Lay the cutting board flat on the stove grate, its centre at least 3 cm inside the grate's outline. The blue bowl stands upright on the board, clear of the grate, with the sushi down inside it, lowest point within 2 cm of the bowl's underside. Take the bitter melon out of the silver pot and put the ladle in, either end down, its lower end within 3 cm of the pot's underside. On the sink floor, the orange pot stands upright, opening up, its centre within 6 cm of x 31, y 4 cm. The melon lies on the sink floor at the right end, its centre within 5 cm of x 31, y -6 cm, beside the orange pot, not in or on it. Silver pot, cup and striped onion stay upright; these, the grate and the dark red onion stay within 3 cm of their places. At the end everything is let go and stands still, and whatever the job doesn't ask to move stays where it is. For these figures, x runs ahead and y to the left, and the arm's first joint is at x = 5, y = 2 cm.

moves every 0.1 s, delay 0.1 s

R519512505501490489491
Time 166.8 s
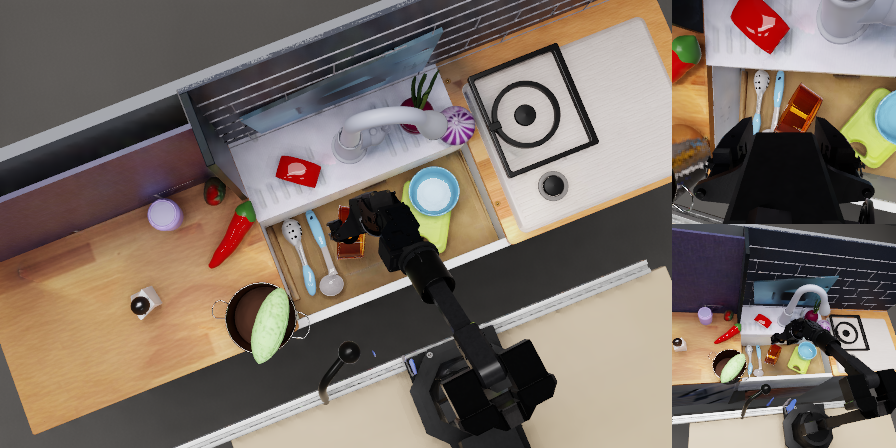C585 R503804275470595506413475459056

R537524510502480478491
R541528510501480475486
R538527509501482477490
R535527509501483479487
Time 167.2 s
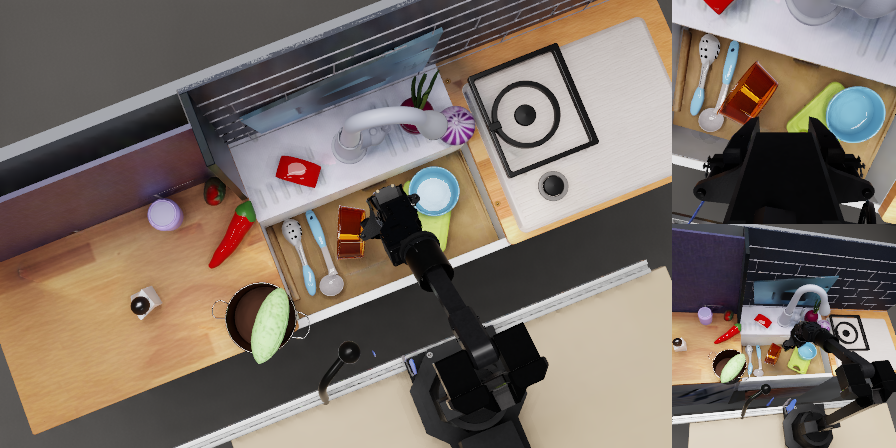C585 R516812278497600505422501437042

R534529509501484480491
R523531507501489488492
R513531503501495496500
R506520501500498498500
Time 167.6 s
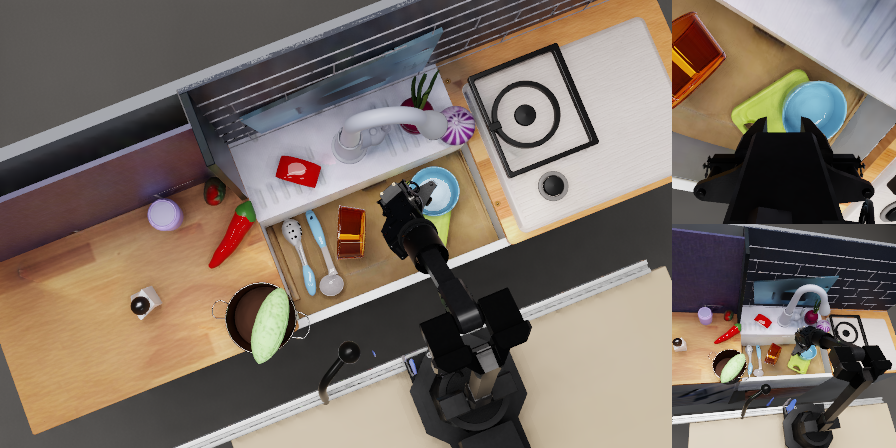C585 R527822282519598510440520423029

R503508499
R501503500
R500502500
R500502500
R500502500
R500502500
hold
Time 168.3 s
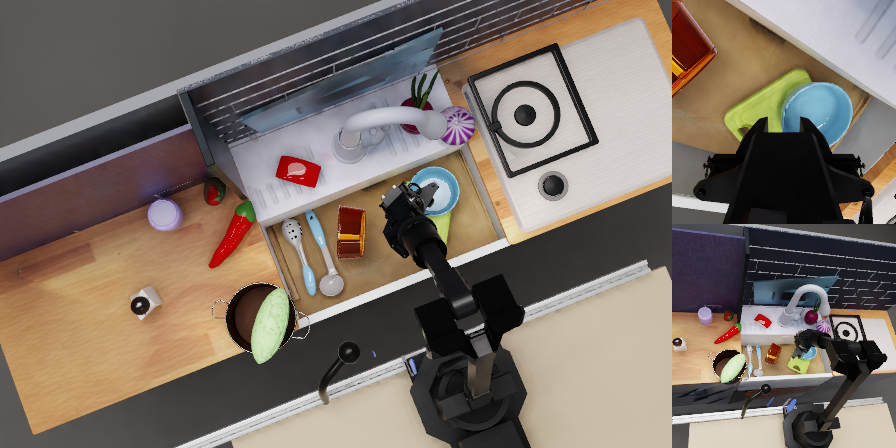C585 R529825282520597510440520422029

hold
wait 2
R502509500
R505516499499500499500
R503518501500500499500
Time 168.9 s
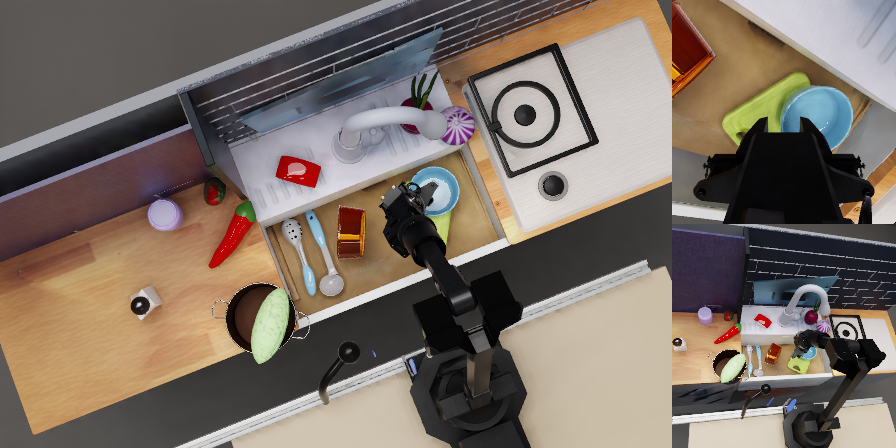C585 R529828282520597511441521422029

R499516505502499501500
R499509504501499502471
R500503502500500501471
R500499502501500500485
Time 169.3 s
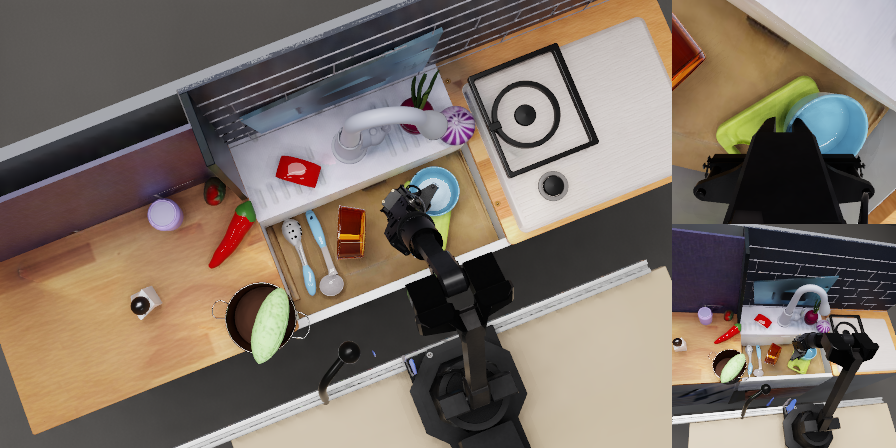C585 R529833282520597511441521422015

R499499502500500500495
R499499502500500500495
R499499501501501500495
R500487499501500501495
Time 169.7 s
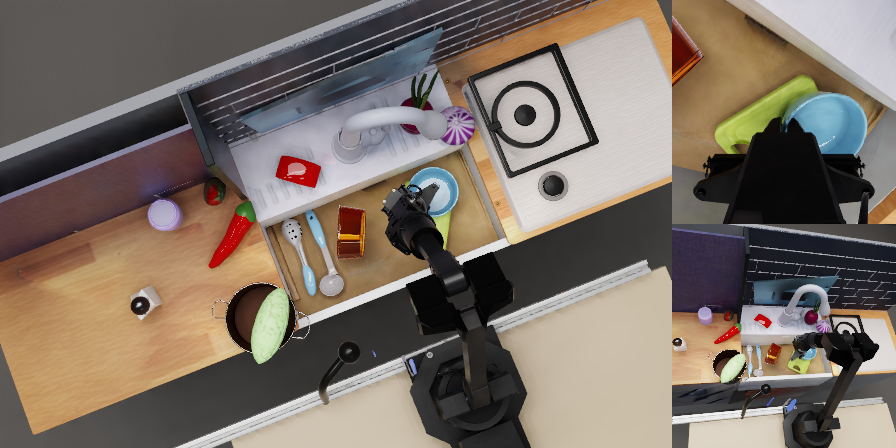C585 R530833282520597511441521422006

R500475496
R502471495500500500495
R505474491499501499495
R503485494
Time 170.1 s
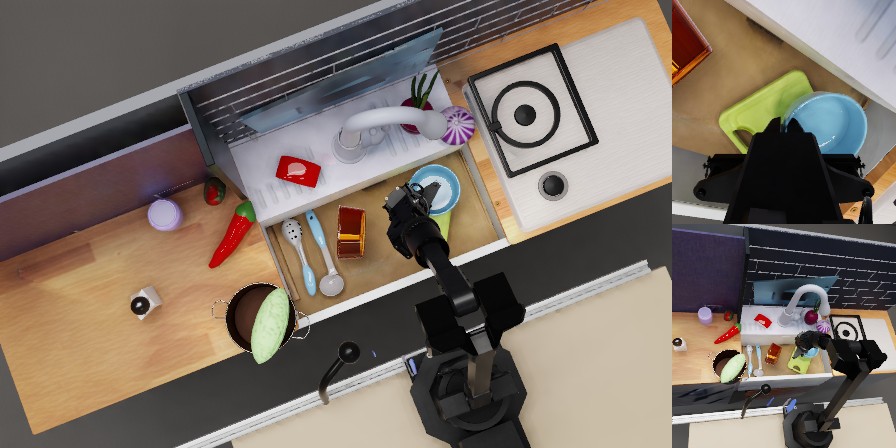C585 R529827282519597512442521421006

R501493498
R501498497
R501498498
R501498498
R501498498
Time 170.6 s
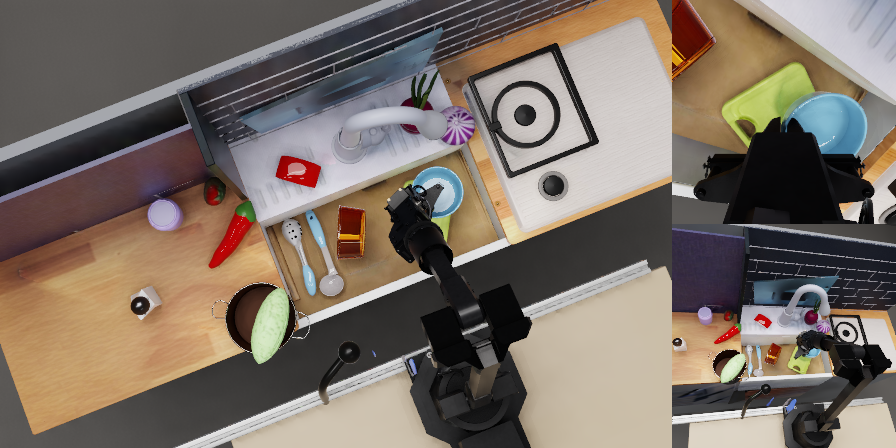C585 R530823281520597511442521422006

R500499499
R501500499
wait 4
R513476498501495501495
R525452496503490502495
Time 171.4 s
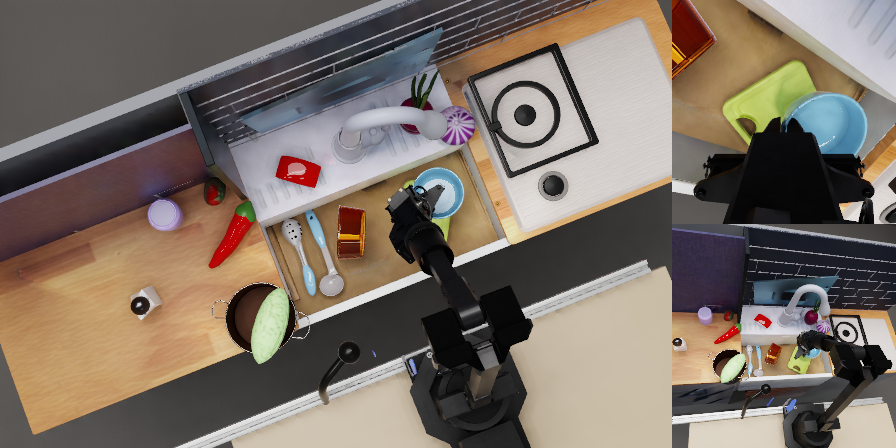C585 R530823281520597511441521422006

R541454507504491503495
R551467515502492502495
R556485522499495501495
R554492530500495502495
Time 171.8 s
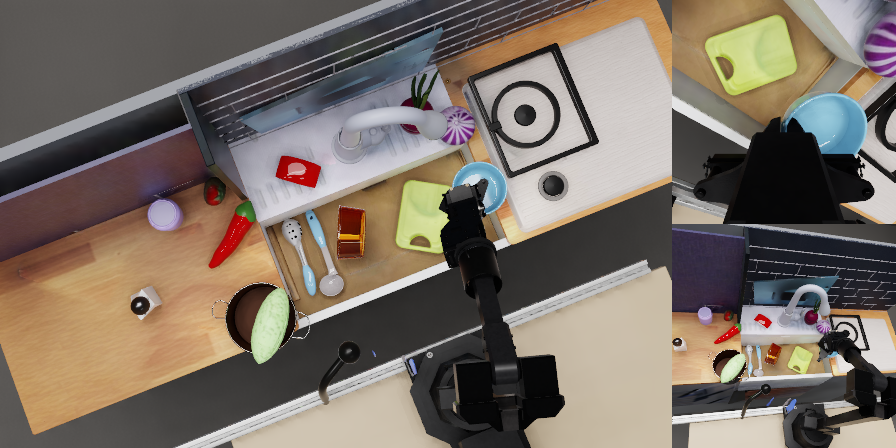C585 R545809280515598511456517412006

R553498534501495502495
R554503534501495501495
R554504537501494501495
R553505538501494502495
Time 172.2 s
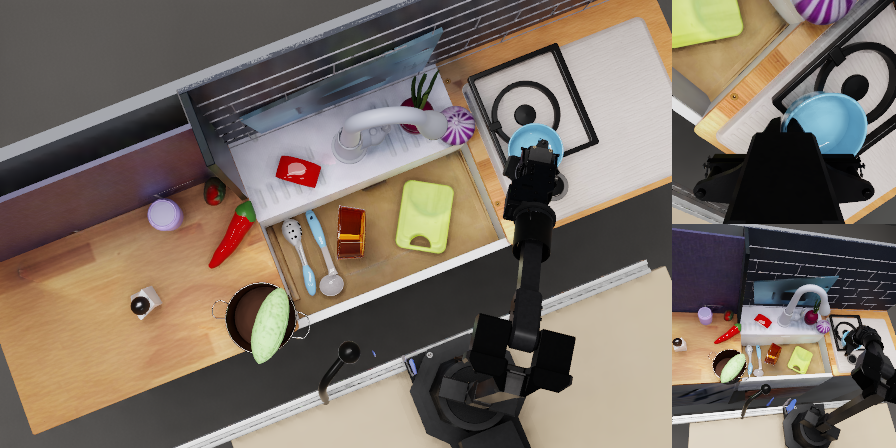C585 R567806294510598515469517407006

R551506539501494502495
R550507539501494501495
R544505546501493501495
R538504551501492502495
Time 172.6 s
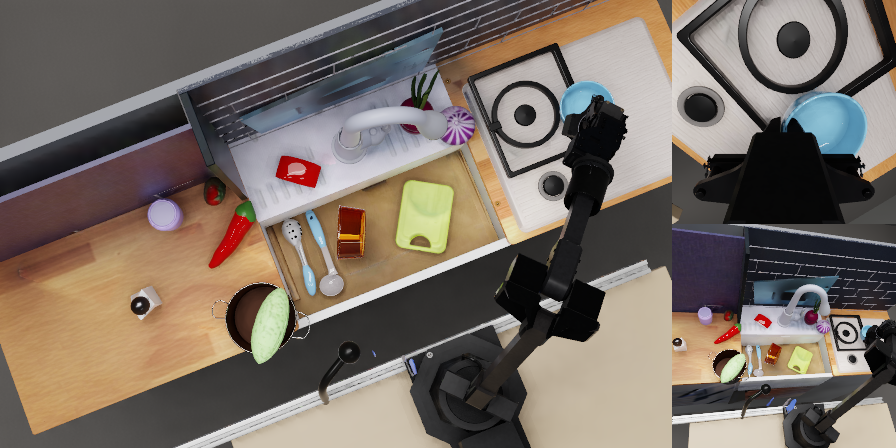C585 R584807307506599516478517404006

R520511544502494501495
R504519535502495500495
R497519519501497500495
R500513509502499499495
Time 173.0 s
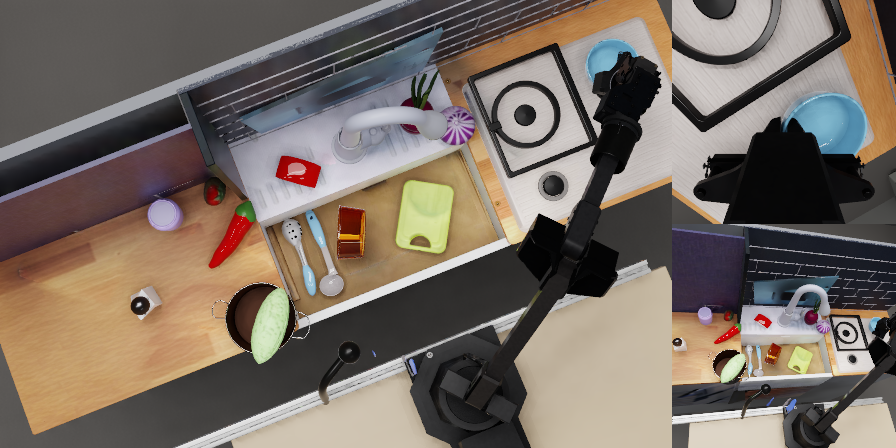C585 R595810324503598517485518403006

R499506505
R499503504
R499503503
R499503503
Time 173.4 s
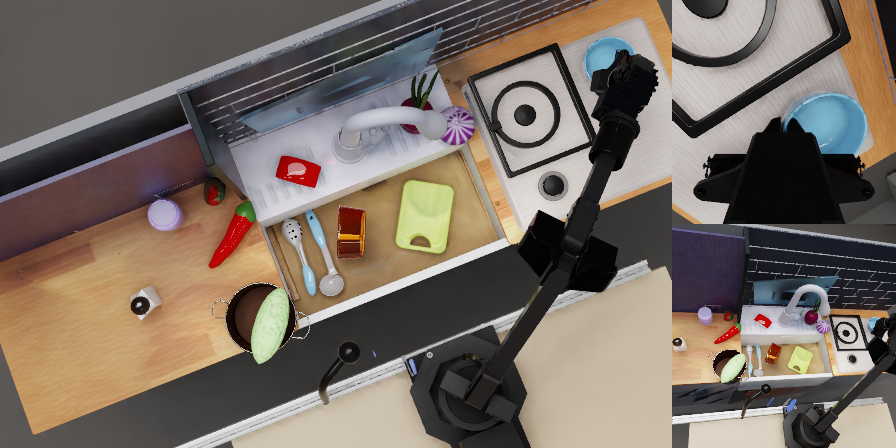C585 R595812325503598518486519403006

R499504503
R499503504
R498503502
R498502501
hold
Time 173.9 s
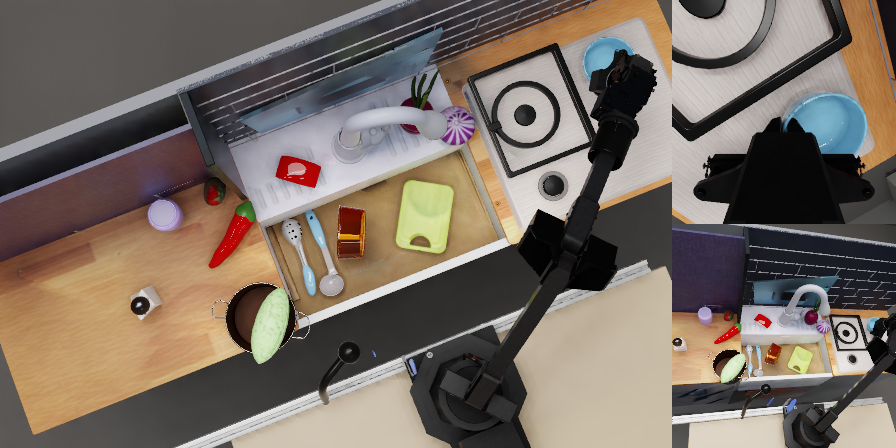C585 R595812325503598519486519403006

hold
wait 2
R500500501500500500521
R500500500500500500521
R500500500500500500515
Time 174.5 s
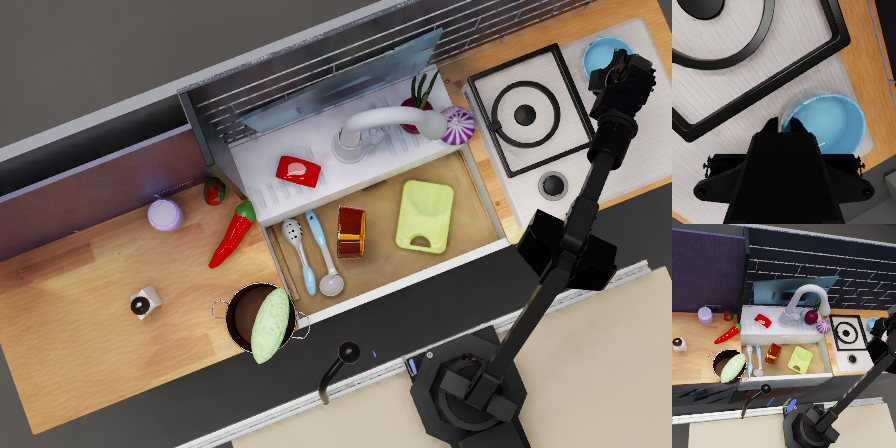C585 R595812325504598519486519403017

hold
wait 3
R504487499501502499500
R509474498501503498500
R500467491499504498500
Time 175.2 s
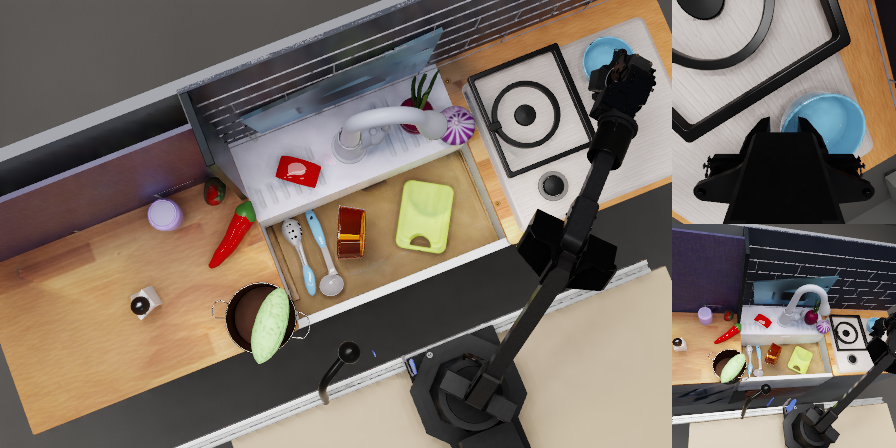C585 R595812325503598519486519403025

R489459486498504498500
R477471468494508497488
R469490453490513497488
R461500447486513498488
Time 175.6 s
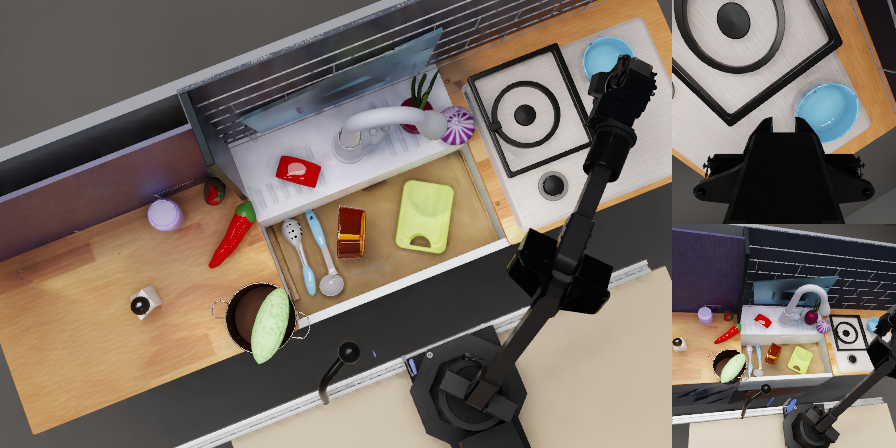C585 R590800317507599513474515404017

R459500447486513498494
R456500449486513498500
R455501451486513498500
R452503453485512498500
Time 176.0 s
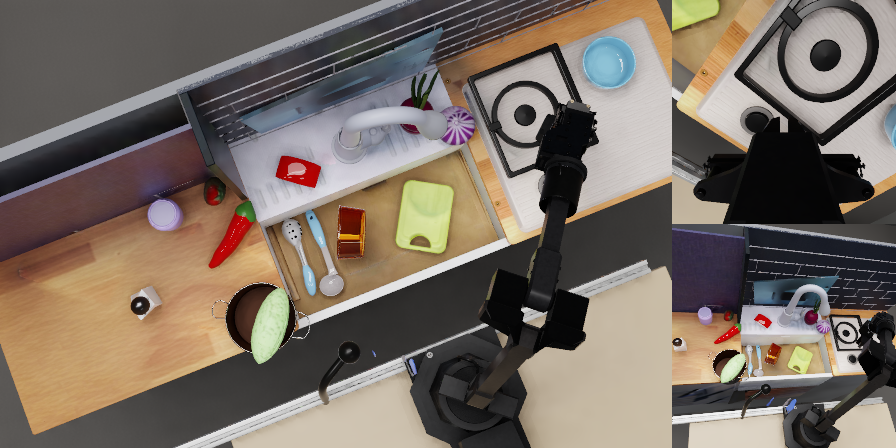C585 R575802300509600496456500410007

R451505453484512498500
R449515456483513499500
R449524458481514499500
R451533464482514499500
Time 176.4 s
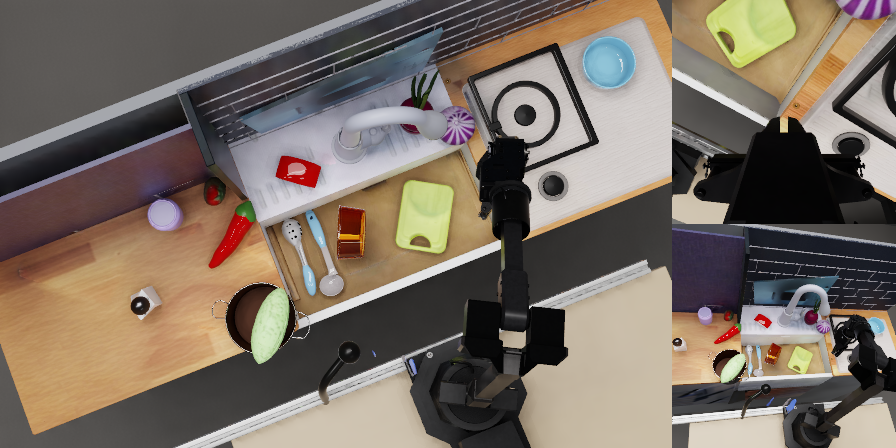C585 R552807281507596471436482426007

R454540469482513499500
R463541476484510498500
R469540483488508498500
R482537490494505499500
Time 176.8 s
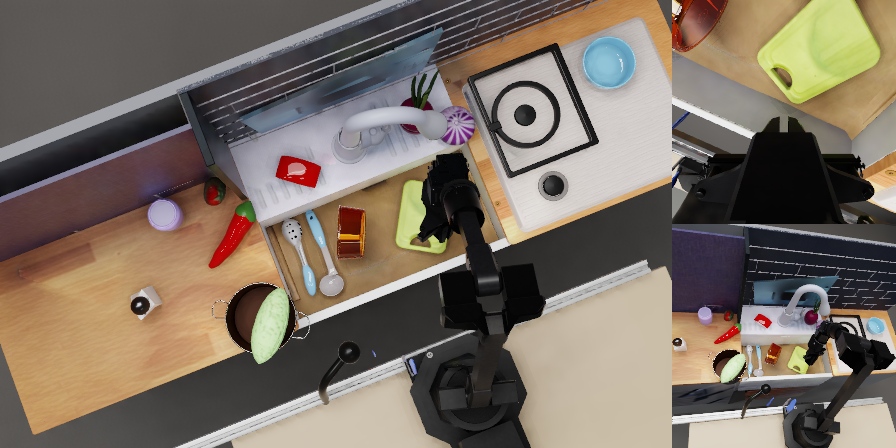C585 R535821271500587451423469444007

R493533495499502499500
R498519498
R500506498
hold
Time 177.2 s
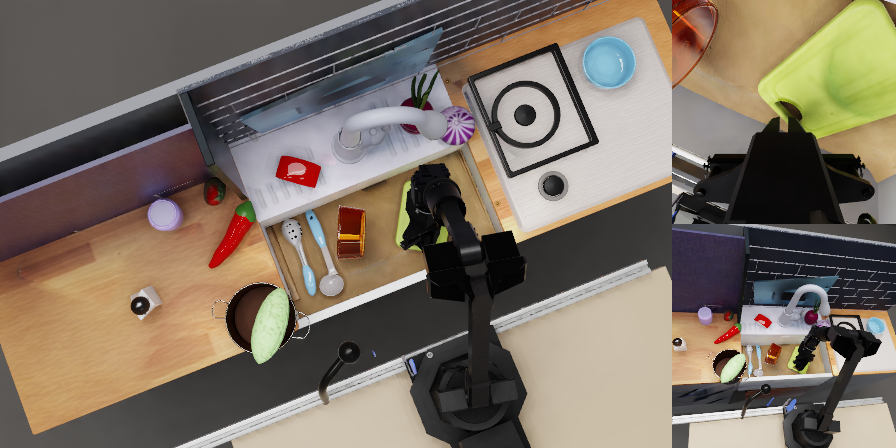C585 R531832269499585448422467447007

hold
R502505499499501500500
R504511498
R503513499499500501500
R501511500
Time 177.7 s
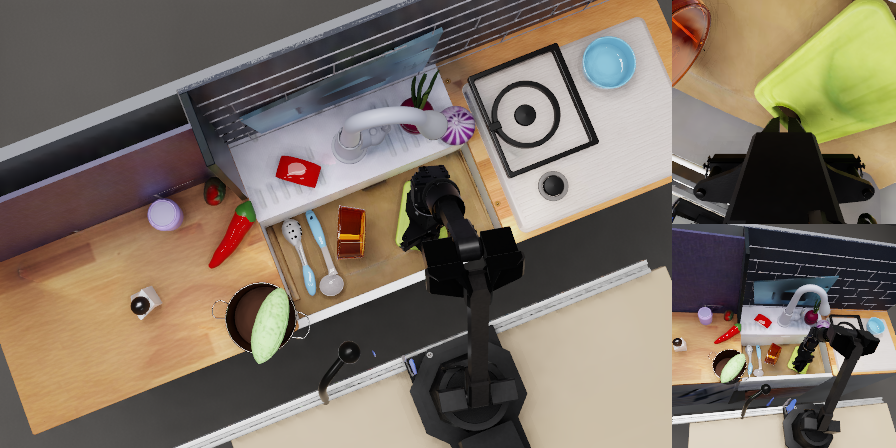C585 R531834268499585447421467448007

R501505504503494505500
R502504505506488510500
R503504507508487511500
R503504508510488510500
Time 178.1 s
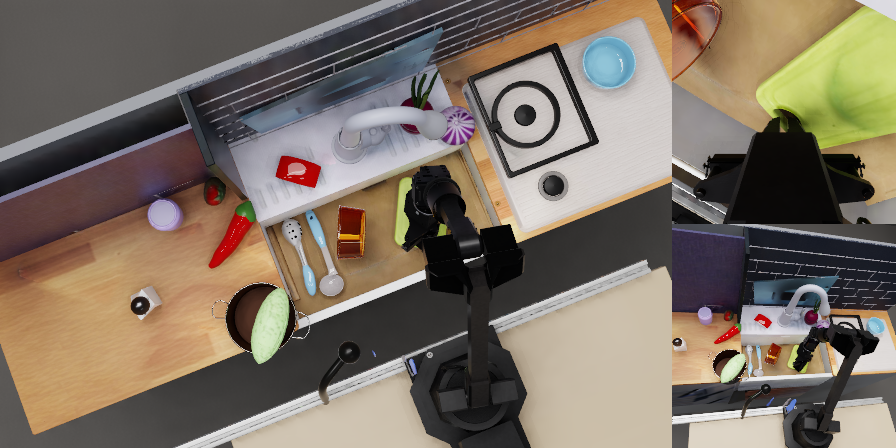C585 R531835270497587451432462438007

R504504507510488509500
R504504508510488509500
R502496504508490508500
R500487501506493506500
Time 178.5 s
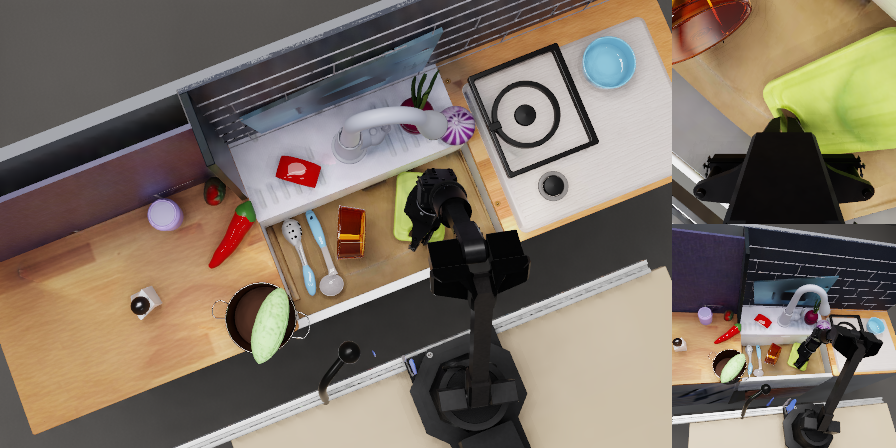C585 R531835272492591460450461422006

R495488499508488508500
R491491497510483512500
R493494496511485512510
R497495496510488510510
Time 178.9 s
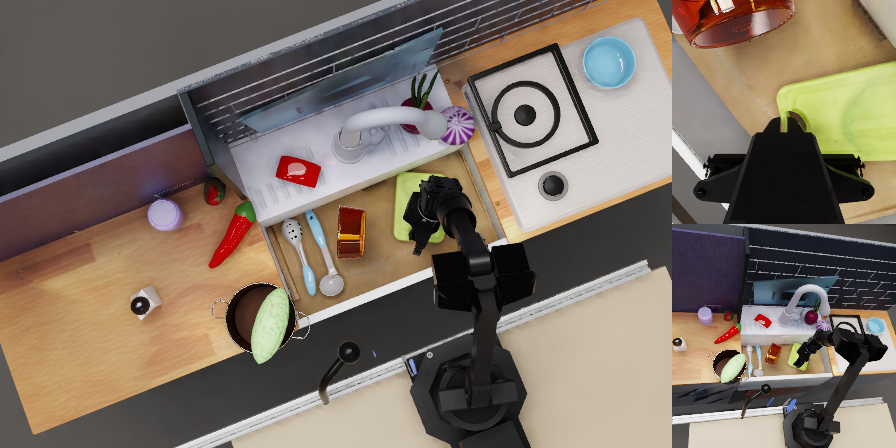C585 R529833272486593467468464412006

R500496497505494505505
R501498498
R502499500
R502498500
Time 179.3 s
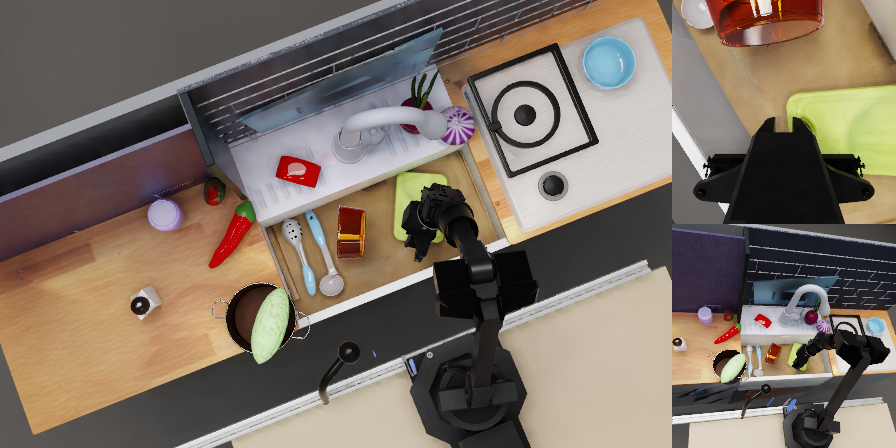C585 R527833271481594473482469407015

R502498499
R502498499
hold
hold
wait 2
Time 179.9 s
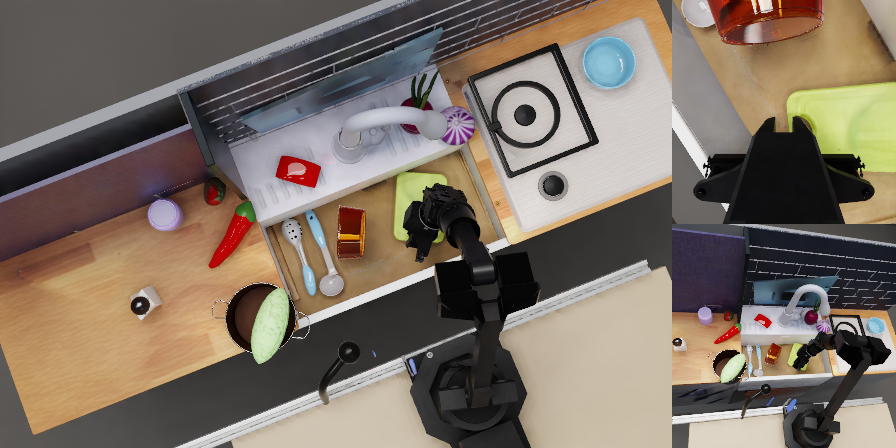C585 R528832270481594473482470406015

R499503501500496507500
R497505503500493513500
R500505502500497509500
R501504499498500503500
hold
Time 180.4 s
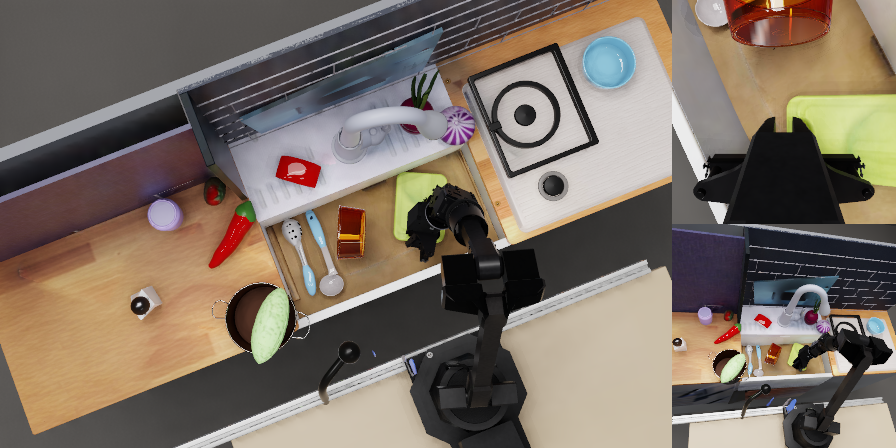C585 R527833271471592474492470405015

hold
hold
R500504501
R500507503500500500500
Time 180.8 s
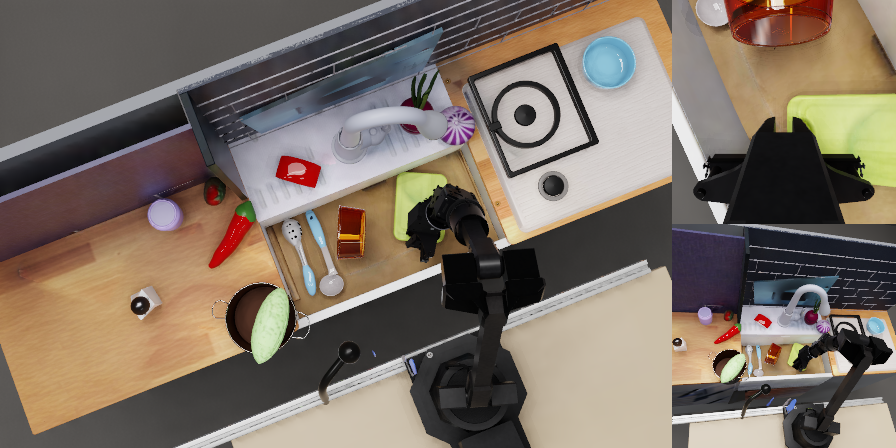C585 R527833271471592473492470405015

R500507502
R499506501
R498507502502499499500
R498507501
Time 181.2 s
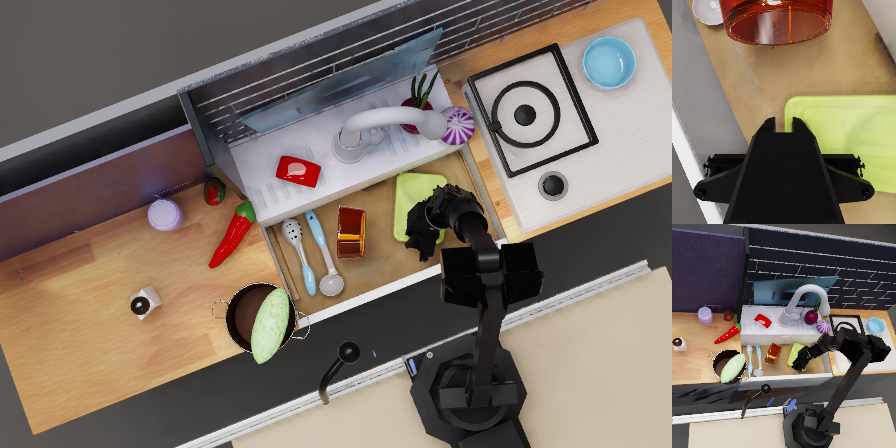C585 R527835270471591472492468405015

R500500500500500500500
R500500500
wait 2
R500502500500499500494
R500503500500499500494
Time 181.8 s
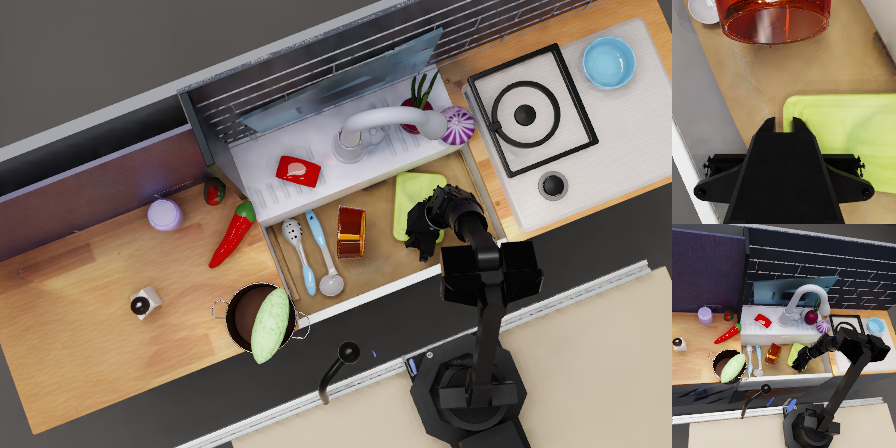C585 R527836271471592473492469405014

R500502500500500500487
R499502500500500500490
R500502500500500500494
R500501501501500500494
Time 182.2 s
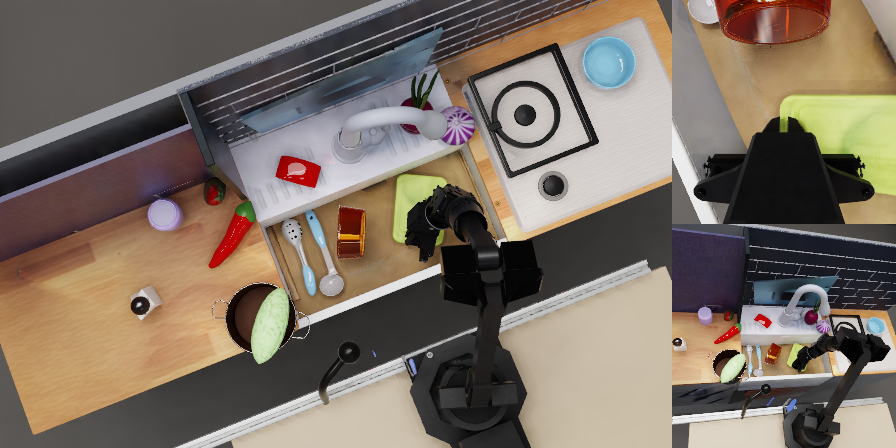C585 R527836271471592473491469405007

R500501500500500500494
R502491498
R504480496499501499494
R503475496
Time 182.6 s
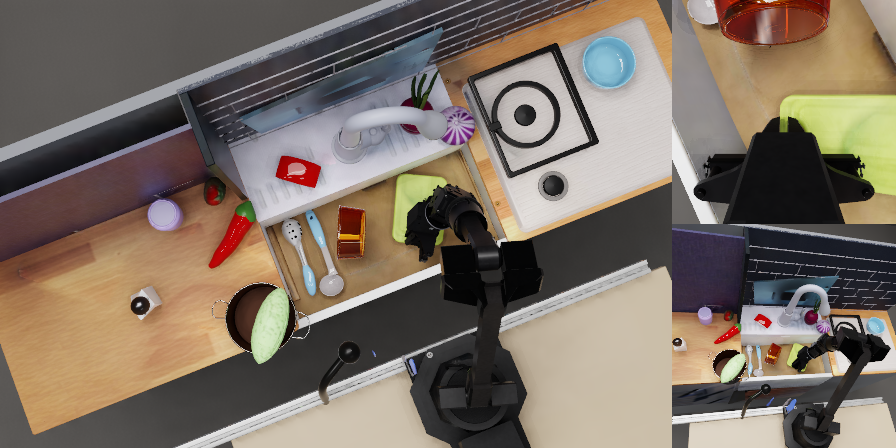C585 R527835271470592473491469405007

R501472497
R501482497
R502492498
R502497497
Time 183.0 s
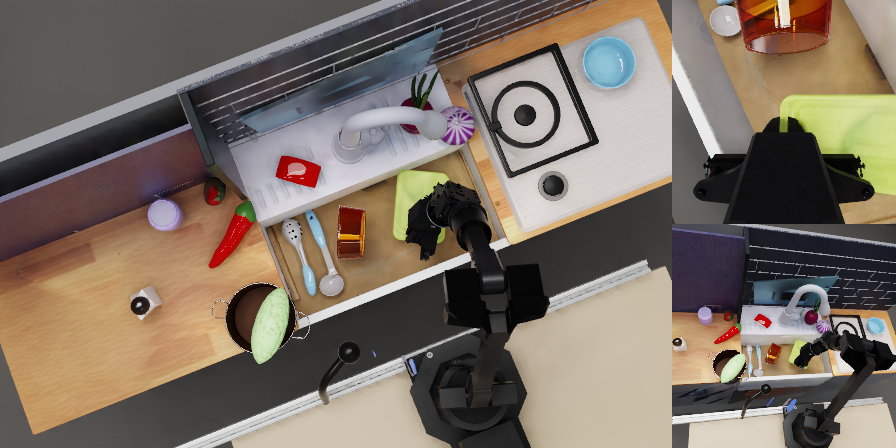C585 R527828271470592474491470405007

R502497497
R502497497
R502497497
R501497498
R500498499
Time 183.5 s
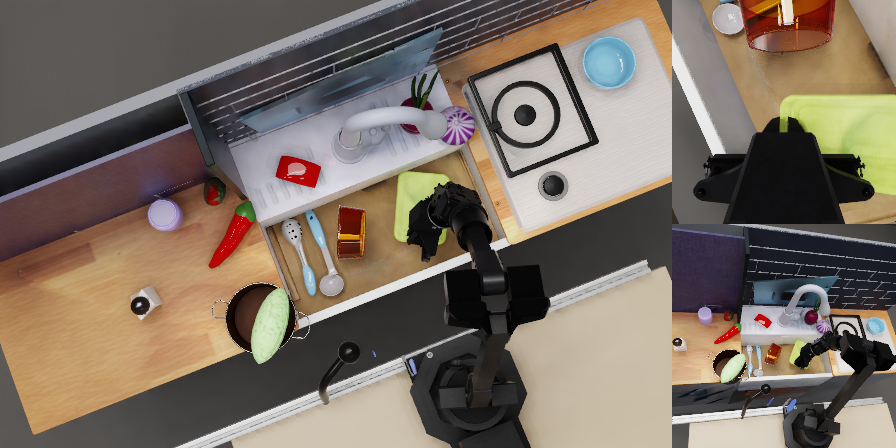C585 R527827270471592473492469405007

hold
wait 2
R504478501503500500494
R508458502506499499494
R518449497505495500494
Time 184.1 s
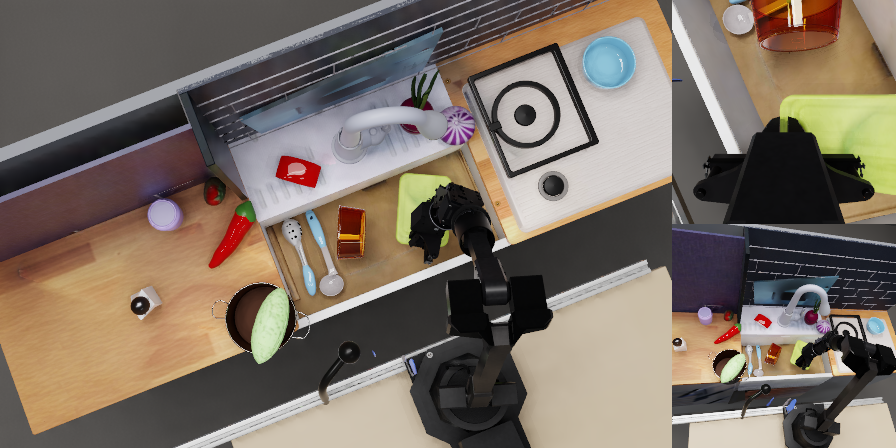C585 R528822270471592473492470405007

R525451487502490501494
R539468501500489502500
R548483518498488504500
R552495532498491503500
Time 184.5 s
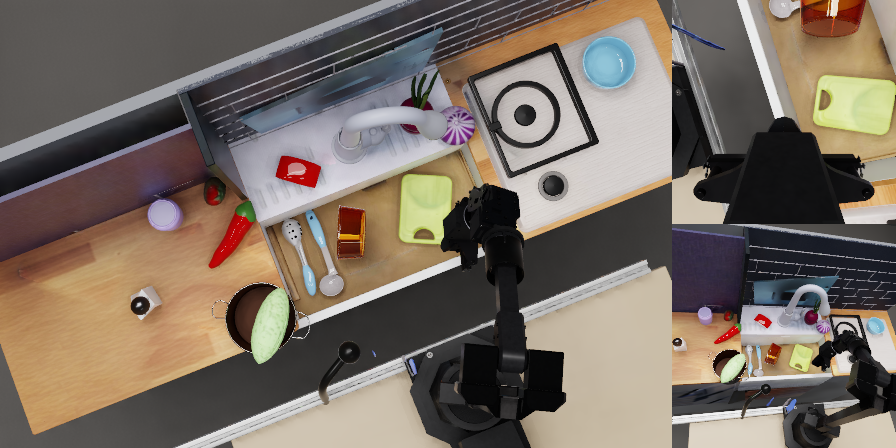C585 R540805267474591469507470405000

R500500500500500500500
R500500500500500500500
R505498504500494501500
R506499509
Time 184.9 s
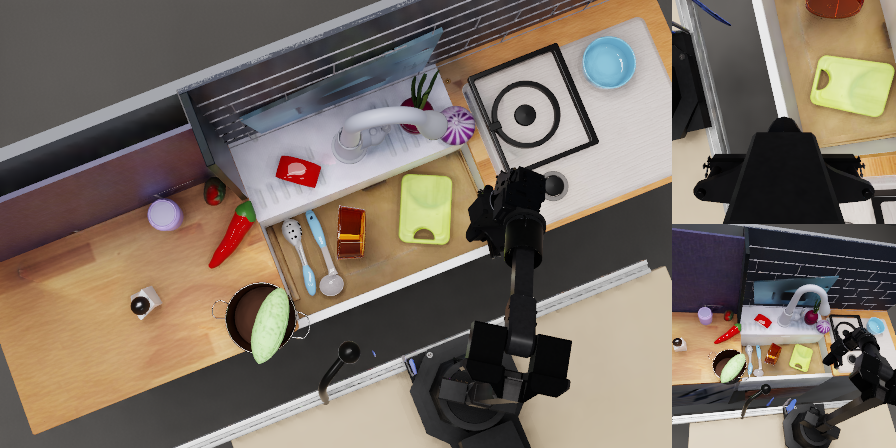C585 R547804270475591466513469406000

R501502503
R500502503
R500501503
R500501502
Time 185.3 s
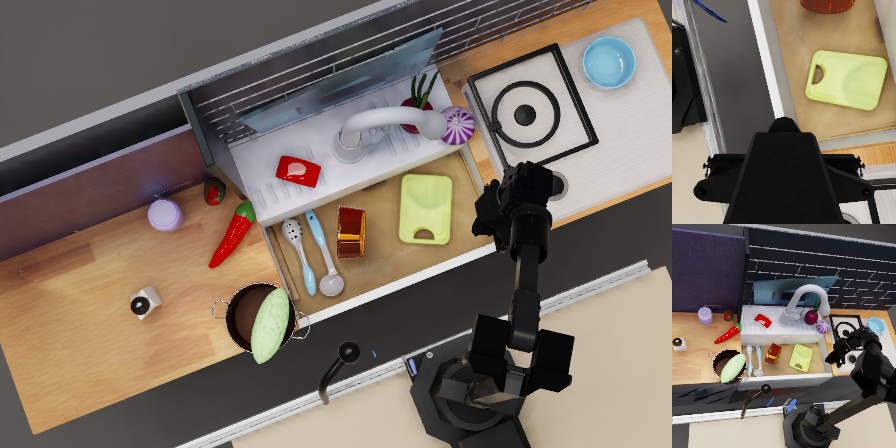C585 R548804272474591466513469406000

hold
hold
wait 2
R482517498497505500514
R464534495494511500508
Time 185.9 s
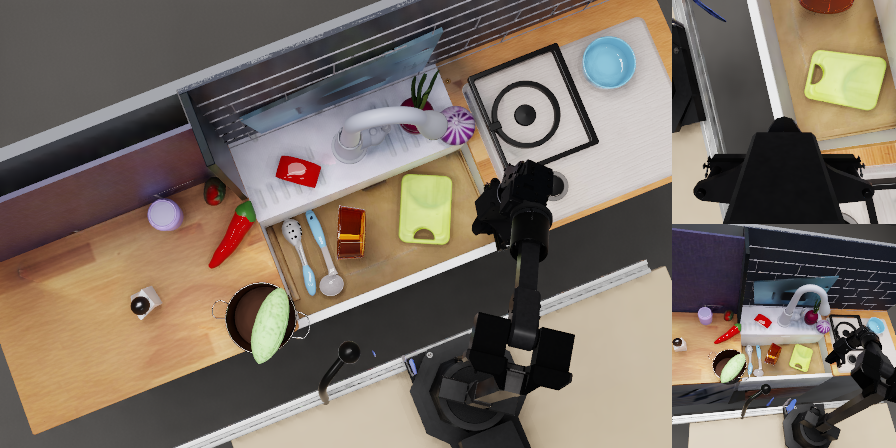C585 R548804272474591467512469406002

R458543492494511500508
R461543488494510499500
R470538491496509499506
R476536492497507499505
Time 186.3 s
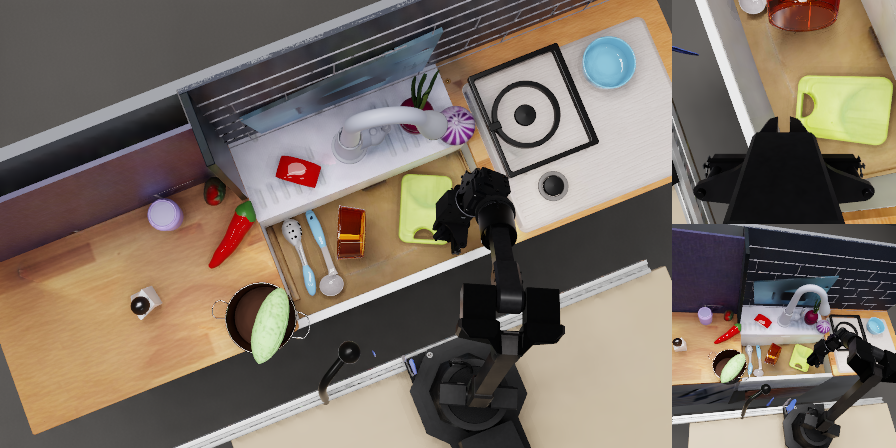C585 R535820271471590466499464407011

R486532497500505499500
R494530501502502499500
R498517501
R498506499
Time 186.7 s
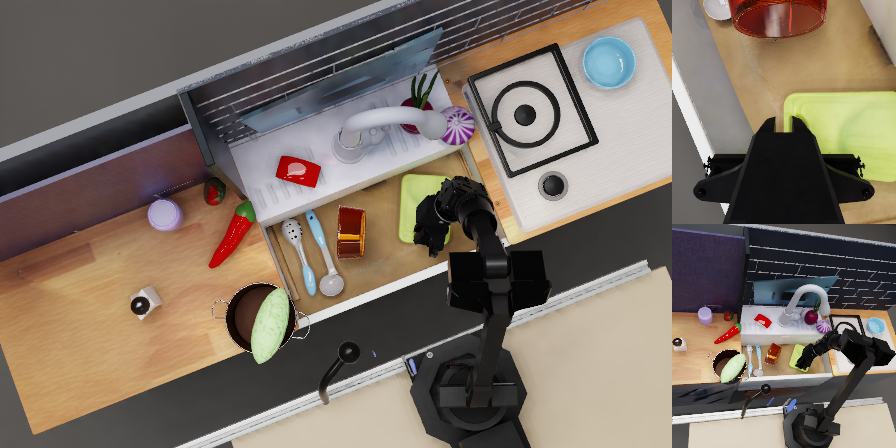C585 R530832271471590468492464407015

R498500500
hold
hold
hold
hold
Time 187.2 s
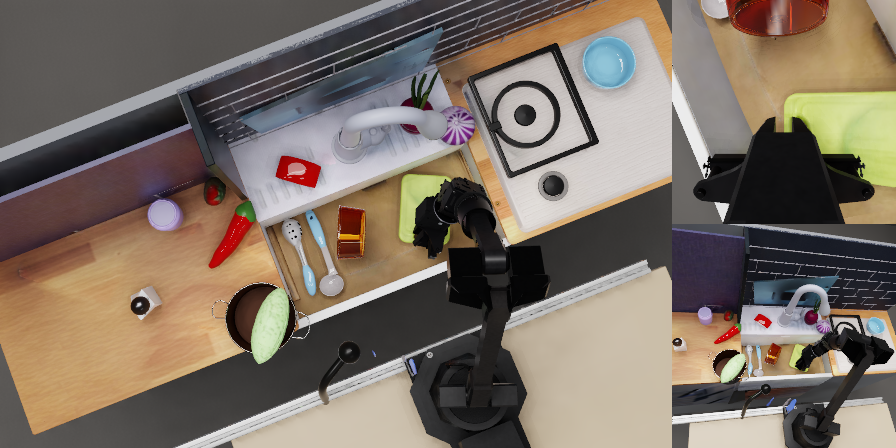C585 R530832271471590467492464407015

hold
R498500498
R497500496501501500500
R498500496
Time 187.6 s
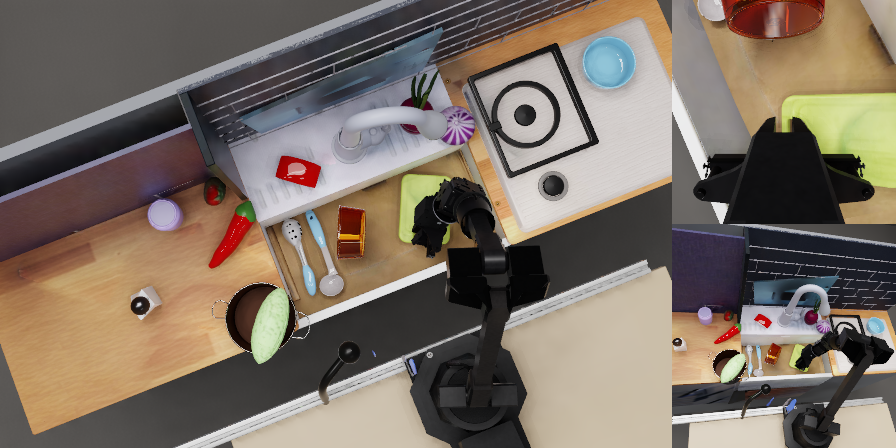C585 R529833271470590469491465407015

R500500497
R500502499
R500505499
R500507499
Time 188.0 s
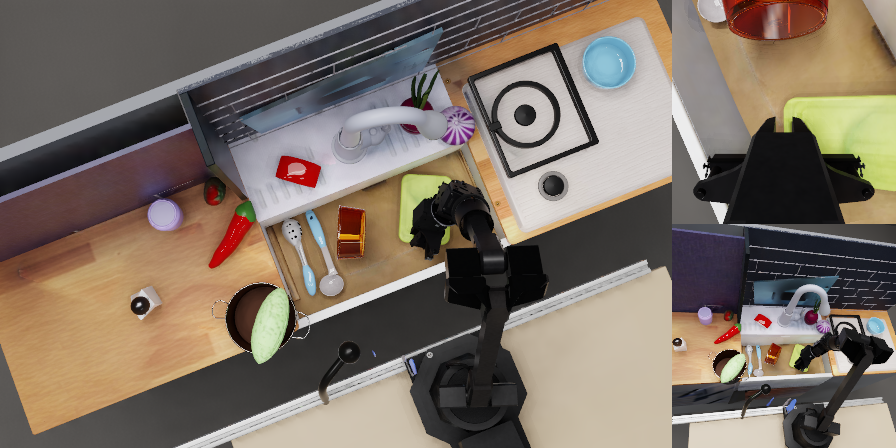C585 R529833271470590470491466407015

R500508499
R500509499
R500506499
R500500500
